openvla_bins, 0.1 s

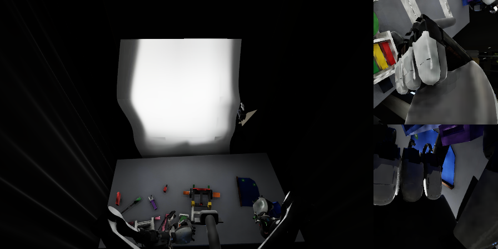R 493 527 1074, 42 57 70, 22 69 -69, 42, tips 30 109 76, 33 41 82, 25 75 10, 40 75 -2, 55 74 -17. L -19 590 1050, 4 50 86, 99 6 -9, 57, tips 32 -116 72, 34 -32 76, 16 -73 11, 31 -72 -4, 44 -72 -18. Camera 1193, -2 -71 -71

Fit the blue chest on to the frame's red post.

128 128 128 128 128 128 0 128 128 128 128 128 128 128 128 128 128 128 128 128 128 128 128 129 128 128 128 128 41 128 128 128 128 128 128 128 128 128 128 128 128 128 128 128
